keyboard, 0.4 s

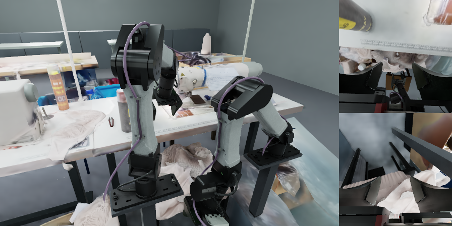R 99 658 455, -30 95 -10, -91 -32 -27, 84. L -27 373 713, -19 89 40, 90 0 43, 86. Camera 480, 0 46 89, 100 0 0

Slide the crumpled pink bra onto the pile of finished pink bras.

R> a4 f1 k1 e2 j4 x41 L> s1
